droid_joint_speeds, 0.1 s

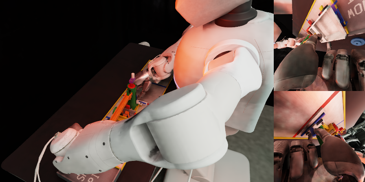R joints 46 -36 9 105 -110 -4 -40, 365 8 42, 3 41 -91, -100 8 0, 12, tips -48 -83 193, -46 -102 194, -28 -77 96, -8 -81 90, 9 -89 81. L joints 146 -68 -86 86 -73 1 34, 396 383 151, -19 -38 -90, 98 -8 -18, 28, tips -52 75 195, -52 112 195, -29 79 95, -10 81 91, 9 87 82. Camera 94 682 765, 27 -68 -68, -93 -36 0

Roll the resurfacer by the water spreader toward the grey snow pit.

[-0.08, 0.05, 0.09, -0.02, -0.06, 0.07, 0.00, 1.00, 0.000, 0.000, 0.000, 0.000, 0.000, 0.000, 0.000, 0.000, 0.000, 0.000, 0.000, 0.000, 0.000, 0.000, 0.000, 0.00, 0.00, 0.00, 0.00, 0.00, 0.00, 0.00, 0.71, 0.000, 0.000, 0.000, 0.000, 0.000, 0.000, 0.000, 0.000, 0.000, 0.000, 0.000, 0.000, 0.000, 0.000, 0.000]
